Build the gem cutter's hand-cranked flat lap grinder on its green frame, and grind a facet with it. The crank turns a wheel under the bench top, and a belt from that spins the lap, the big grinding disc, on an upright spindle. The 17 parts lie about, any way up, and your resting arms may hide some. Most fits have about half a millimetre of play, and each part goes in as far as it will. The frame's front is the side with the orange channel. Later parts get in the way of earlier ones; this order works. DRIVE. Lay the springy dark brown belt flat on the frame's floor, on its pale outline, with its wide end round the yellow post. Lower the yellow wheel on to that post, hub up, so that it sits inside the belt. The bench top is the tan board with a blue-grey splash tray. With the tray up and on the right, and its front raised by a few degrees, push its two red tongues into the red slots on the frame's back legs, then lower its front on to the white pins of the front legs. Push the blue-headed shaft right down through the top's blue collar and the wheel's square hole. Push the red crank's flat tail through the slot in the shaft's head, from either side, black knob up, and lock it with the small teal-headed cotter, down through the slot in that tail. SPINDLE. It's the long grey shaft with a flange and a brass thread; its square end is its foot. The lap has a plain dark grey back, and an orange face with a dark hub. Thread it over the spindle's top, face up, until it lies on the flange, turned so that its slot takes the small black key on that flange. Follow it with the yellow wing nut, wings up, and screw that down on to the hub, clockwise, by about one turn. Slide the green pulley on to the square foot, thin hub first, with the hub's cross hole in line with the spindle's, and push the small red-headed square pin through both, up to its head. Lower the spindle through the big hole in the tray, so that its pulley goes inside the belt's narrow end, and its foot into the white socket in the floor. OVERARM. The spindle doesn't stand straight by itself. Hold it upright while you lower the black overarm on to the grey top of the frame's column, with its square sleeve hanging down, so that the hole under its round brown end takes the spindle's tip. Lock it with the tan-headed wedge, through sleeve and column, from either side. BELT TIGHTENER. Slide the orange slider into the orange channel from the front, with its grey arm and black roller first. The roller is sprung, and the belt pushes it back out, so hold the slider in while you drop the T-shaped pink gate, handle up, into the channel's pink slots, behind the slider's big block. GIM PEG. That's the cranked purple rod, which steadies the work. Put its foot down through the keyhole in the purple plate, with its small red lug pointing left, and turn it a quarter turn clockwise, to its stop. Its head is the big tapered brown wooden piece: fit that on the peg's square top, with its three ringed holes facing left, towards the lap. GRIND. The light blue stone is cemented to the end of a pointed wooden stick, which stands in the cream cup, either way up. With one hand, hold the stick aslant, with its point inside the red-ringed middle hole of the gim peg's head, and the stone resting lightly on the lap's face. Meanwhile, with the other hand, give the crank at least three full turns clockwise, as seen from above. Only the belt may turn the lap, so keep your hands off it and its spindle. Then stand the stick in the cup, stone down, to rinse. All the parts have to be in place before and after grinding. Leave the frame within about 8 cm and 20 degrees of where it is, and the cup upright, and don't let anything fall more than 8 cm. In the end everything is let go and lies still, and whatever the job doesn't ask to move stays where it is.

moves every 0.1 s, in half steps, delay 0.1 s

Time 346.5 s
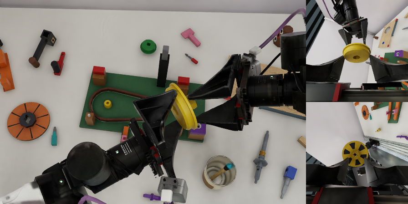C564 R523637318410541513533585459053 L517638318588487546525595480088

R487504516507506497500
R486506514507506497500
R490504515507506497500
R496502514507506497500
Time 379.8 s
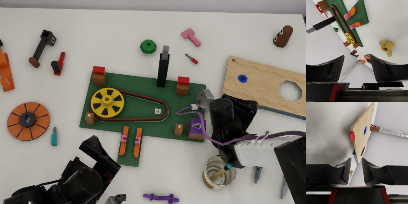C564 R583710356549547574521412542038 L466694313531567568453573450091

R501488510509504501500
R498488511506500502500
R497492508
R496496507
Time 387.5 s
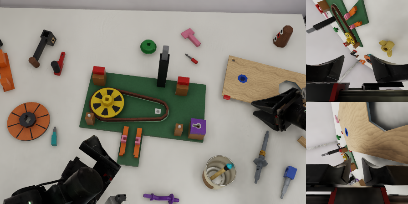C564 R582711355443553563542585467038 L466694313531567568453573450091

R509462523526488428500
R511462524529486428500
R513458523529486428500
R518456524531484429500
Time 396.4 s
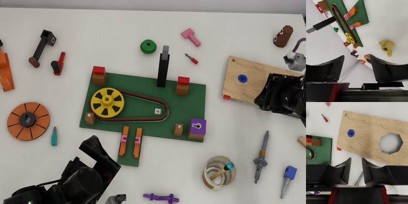C564 R588705358476576561596527505038 L466694313531567568453573450091

R487512501483518565500
R487510501483518565500
R489508502483518565500
R491506506484518564500
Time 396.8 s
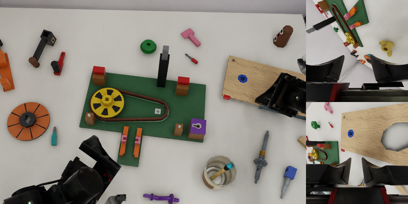C564 R588706357463571560586551493038 L466694313531567568453573450091

R494504508486516565500
R497504508486516565500
R502506508487516566500
R505504511488516564500
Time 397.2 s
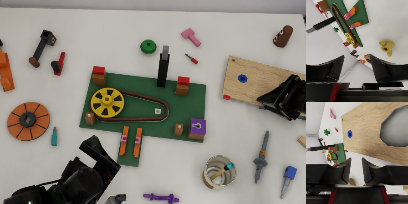C564 R589708357450563559565573479038 L466694313531567568453573450091

R508506513490514565500
R508506513492512562500
R504504512496508550500
R499504512497506541500
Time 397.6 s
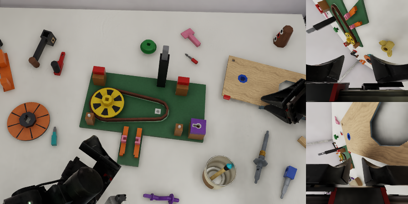C564 R590709358442554561546584470038 L466694313531567568453573450091

R497506512498504535500
R498512511498504535500
R502520508496504535500
R501520506495504533500
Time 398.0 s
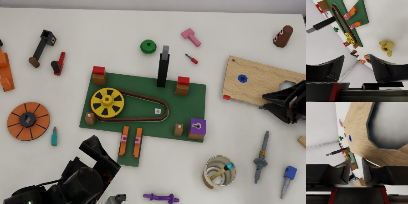C564 R591709360437545563531589468038 L466694313531567568453573450091

R498516503495502526500
R497518501496500517500
R496518499497498512500
R497518498495498511500
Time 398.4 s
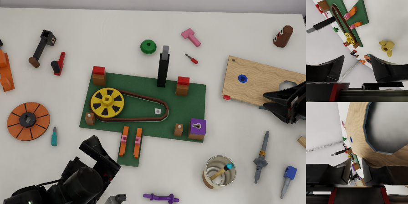C564 R591709361435541564525591467038 L466694313531567568453573450091

R495518497495498511500
R496518495495498511500
R496518495494498508500
R498516496494500506500
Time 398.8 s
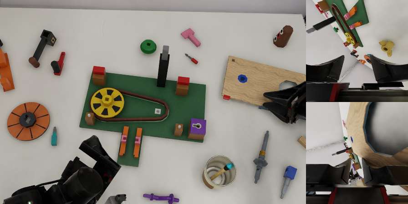C564 R591709361433538564522592468038 L466694313531567568453573450091

R498516496494500501500
R501516496494502498500
R501516496494502498500
R501516496493502496500
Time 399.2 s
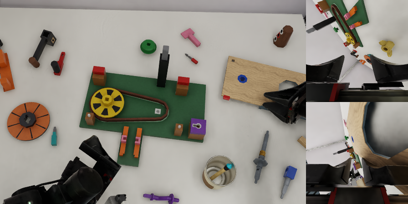C564 R591709361432536564520593469038 L466694313531567568453573450091

R501516496493502496500
R501492496493502496500
R501470496493502496500
R496444495494502494500
R491420496498500489500
R479414498506494473500
R471412504514488457500
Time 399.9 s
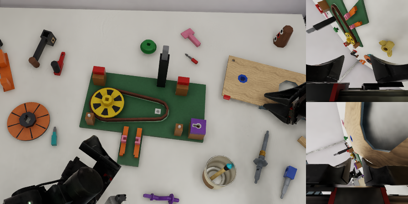C564 R591707360433541562520590462038 L466694313531567568453573450091

R465432506519484446500
R466456501519484443500
R474474499518484440500
R481484499518486440500
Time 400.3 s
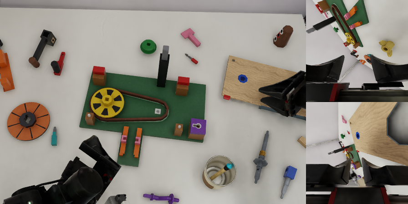C564 R585701360438551559541586469038 L466694313531567568453573450091

R485488497521484440500
R488490497521484440500
R490494493521482440500
R493498493519482438500
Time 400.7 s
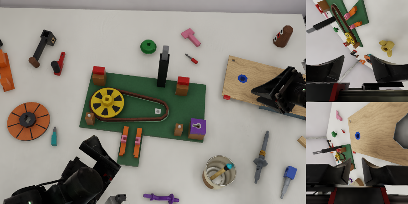C564 R582703361448563558564574478038 L466694313531567568453573450091

R494500494519482438500
R498500496521482440500
R502498497522480438500
R508494503524480439500
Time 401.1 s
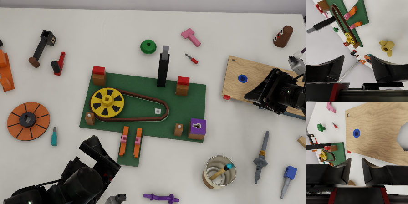C564 R580708359459573555582555488038 L466694313531567568453573450091

R511490509527480438500
R511486512527480438500
R513484513528480440500
R514480514528480440500
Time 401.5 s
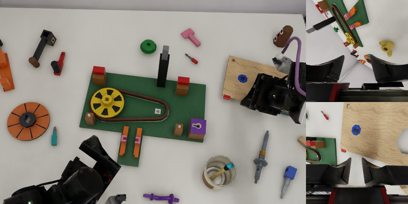C564 R579713358474580554595530502038 L466694313531567568453573450091

R516478516528480440500
R517474518528480440500
R516472520528480440500
R516470520528480440500
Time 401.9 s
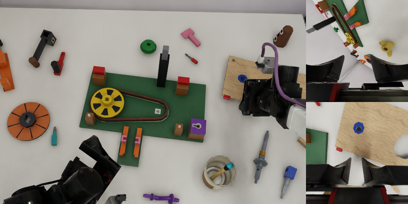C564 R580715358486583555599508513038 L466694313531567568453573450091

R517466518528480440500
R518464519528480440500
R518460519528482440500
R516460520527484441500
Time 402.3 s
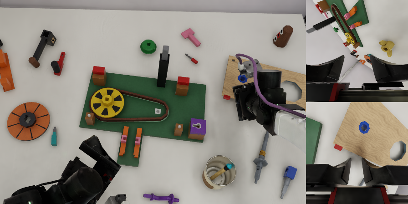C564 R580717358502581558594478527038 L466694313531567568453573450091

R515458517527484441500
R516462513526484440500
R518464509523486441500
R517466507521488440500
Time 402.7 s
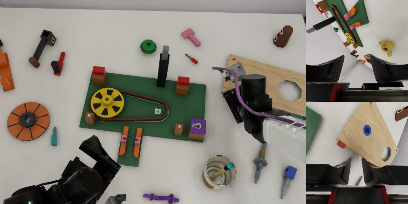C564 R580716359515575565581453535038 L466694313531567568453573450091

R515468503518490440500
R513470502517490439500
R511470498517490439500
R513470494517492439500
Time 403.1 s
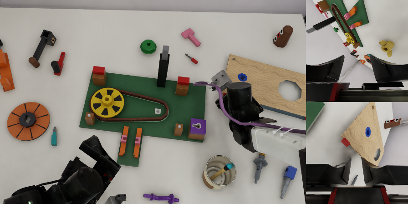C564 R580715359527568569565435539038 L466694313531567568453573450091

R514470490517494439500
R511470488514496440500
R513470492513500456500
R516474494513500456500
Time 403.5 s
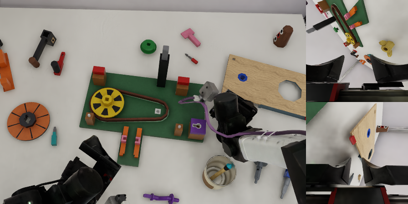C564 R579714357540555573538417542038 L466694313531567568453573450091

R521478497513502456500
R517478499514502464500
R510476499513502477500
R509476497509502489500
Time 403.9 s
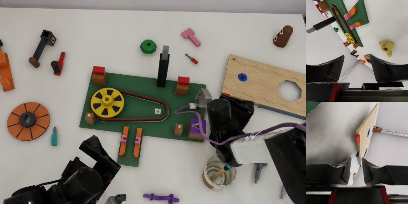C564 R581714358547547575523412541038 L466694313531567568453573450091

R508476496509504497500
R507478497511504498500
R507478497510506499500
R506480499510504499500
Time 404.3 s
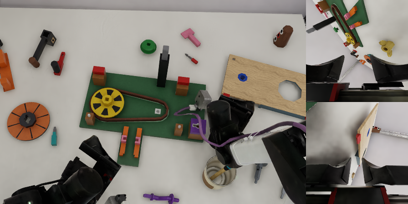C564 R582713357548545575520411540038 L466694313531567568453573450091

R503482499507504500500
R500484500506502502500
R499488502
R496490502
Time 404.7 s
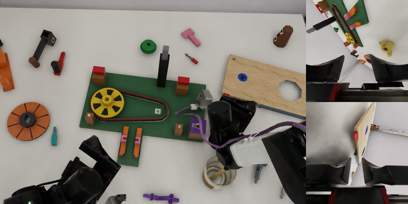C564 R583712357550543575520410538038 L466694313531567568453573450091

R496492502
R497494501
hold
hold
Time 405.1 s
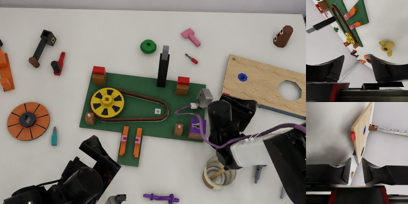C564 R582711357550542576520409537038 L466694313531567568453573450091

hold
R500504500
R500504500
R500504500
R500504500
R500504500
R500504500
R500504500
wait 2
R507510512497502501494
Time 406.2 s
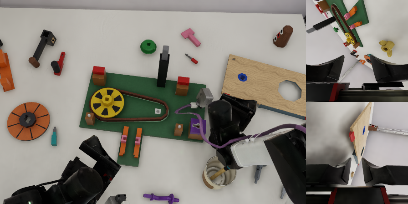C564 R582711357550542576521409536038 L466694313531567568453573450091

R512514522497502501494
R514518529494504501495
R514520533
R510518528
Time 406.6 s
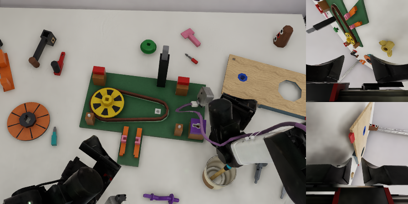C564 R583712359551543575522410537034 L466694313531567568453573450091

R506516523
R506516523
R507514526
R509514530496500499500
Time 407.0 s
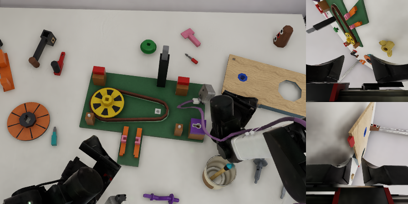C564 R585713361551544574523410538034 L466694313531567568453573450091

R509512530
R506508528
R504510519
R503512514
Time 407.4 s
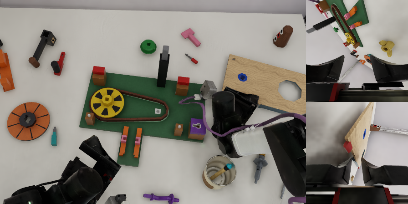C564 R586713363551544574524410537034 L466694313531567568453573450091

R501512513
R501510513
R502510511
R501508510
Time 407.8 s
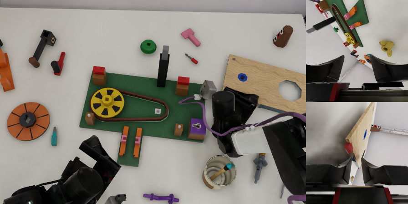C564 R585714364551545574523411538034 L466694313531567568453573450091

R501504506
hold
hold
hold
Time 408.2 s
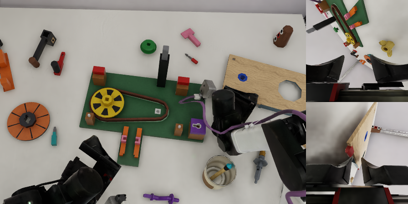C564 R586714365551545573522411539034 L466694313531567568453573450091

hold
R504502505
R507500512
R509500516
R509500516
R507500514
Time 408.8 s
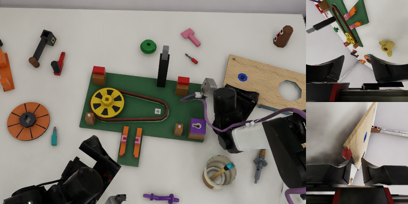C564 R587714366551545573522411539033 L466694313531567568453573450091

R507500514
R505500511
R503500507
hold
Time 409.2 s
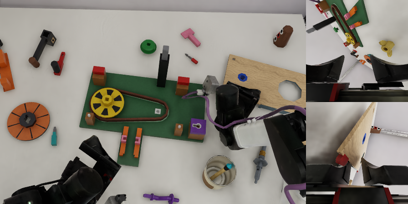C564 R588714368551545573522411539033 L466694313531567568453573450091

hold
hold
R499500502502500501467
R499500502502500501467
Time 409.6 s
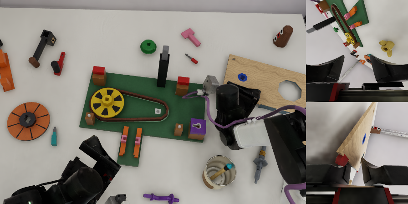C564 R588715368551545573522411540028 L466694313531567568453573450091

R500500500502500501478
R500512493500502507481
R499516490500502507482
R501516491500502507482
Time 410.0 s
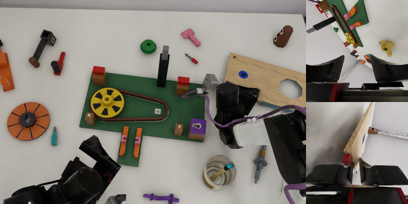C564 R588712370552543574519410539018 L466694313531567568453573450091

R501514491500502507482
R499516490498502506490
R499516490498502506490
R499516490497502505490
R501516488497502505490
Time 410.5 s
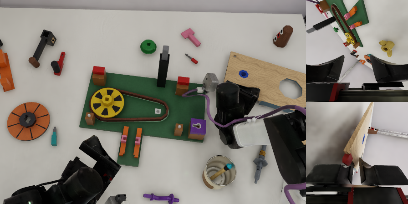C564 R588712370552542575520409537018 L466694313531567568453573450091

R501516488495500504490
R501518488495500504490
R501518488493500503490
R501518488493500503490
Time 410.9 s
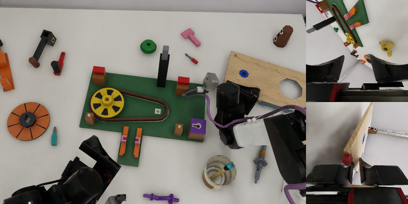C564 R588712370552542575521409536018 L466694313531567568453573450091

R501518488493500503490
R501498488493500503490
R501480488493500503490
R501462488493500503490
R501444491493500503490
R502432494
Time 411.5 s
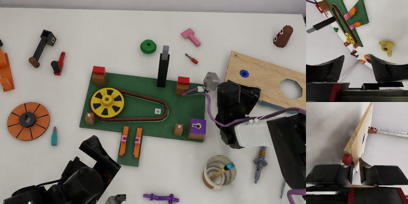C564 R588710369551544574523410537018 L466694313531567568453573450091

R502422497
R502416501
R501410506499500494485
R501428506500500493487
